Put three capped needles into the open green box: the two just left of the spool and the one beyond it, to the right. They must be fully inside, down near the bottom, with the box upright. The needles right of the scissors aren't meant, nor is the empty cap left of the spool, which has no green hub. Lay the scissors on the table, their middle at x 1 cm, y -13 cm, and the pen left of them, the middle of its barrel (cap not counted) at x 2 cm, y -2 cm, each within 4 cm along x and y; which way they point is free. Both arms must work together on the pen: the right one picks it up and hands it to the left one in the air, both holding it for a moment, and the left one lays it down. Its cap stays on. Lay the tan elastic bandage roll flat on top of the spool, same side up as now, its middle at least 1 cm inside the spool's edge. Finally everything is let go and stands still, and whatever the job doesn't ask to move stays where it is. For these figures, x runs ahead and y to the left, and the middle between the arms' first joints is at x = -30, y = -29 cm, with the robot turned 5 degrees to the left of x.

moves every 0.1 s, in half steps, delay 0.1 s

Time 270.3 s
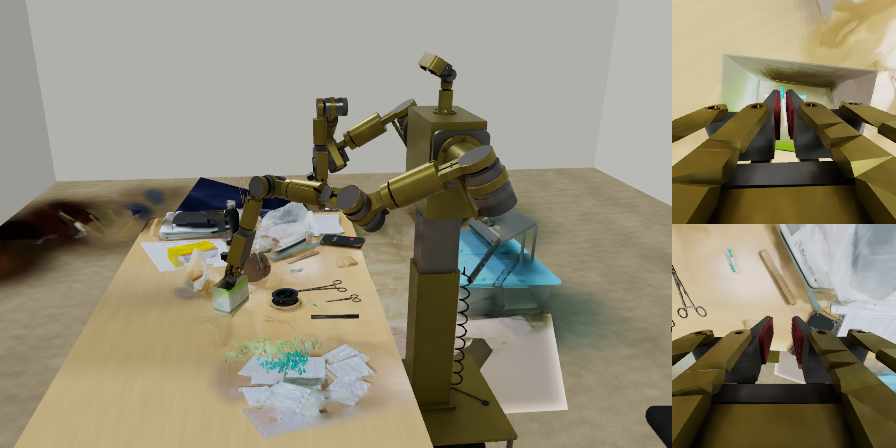C520 R486666757501600500482500598021e490621818 L416703656469595501520505598006e510617619

hold
hold
hold
hold
L500500500500500500514
L500500502500500500514
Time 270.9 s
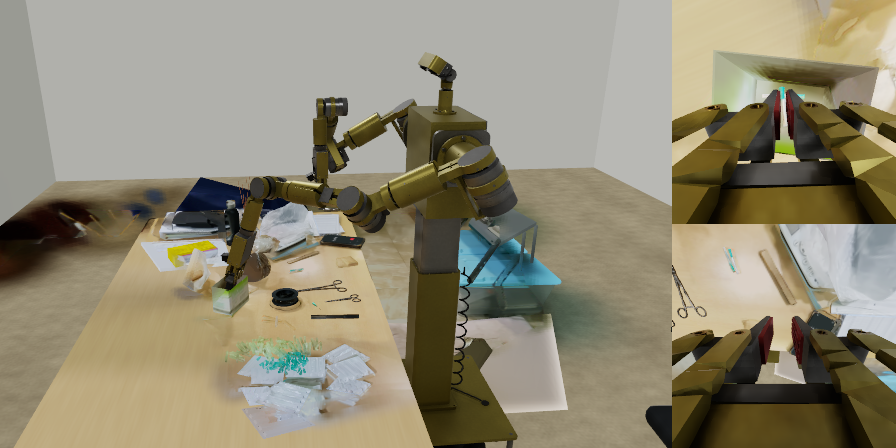C520 R486666757501600500482500598021e490621818 L416704657469595501521505598007e510618618

L500488500500500500511
L500476500
L498472502507514507500
L498472502513526513500
L501490492507514509500
